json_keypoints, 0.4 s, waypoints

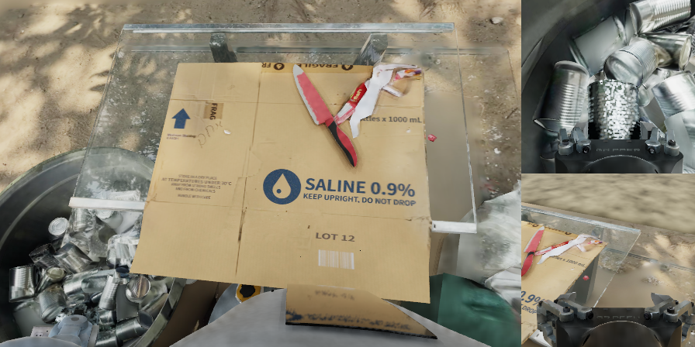R 295 -463 219, 75 28 -60, 35 -94 1, 103. L -39 727 -369, 1 55 -83, 100 0 0, 69. Camera 114 38 635, 37 11 -92, 8 -99 -8
{"right": {"points": [204.5, -496.0, 290.6, 272.9, -405.0, 218.2, 316.3, -520.5, 219.1]}, "left": {"points": [-39.3, 660.7, -269.2, 6.0, 727.0, -368.9, -83.2, 727.3, -369.3]}}

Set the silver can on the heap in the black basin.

{"left": {"points": [-40.0, 661.5, -274.6, -15.2, 728.0, -374.4, -64.2, 728.2, -374.3]}}
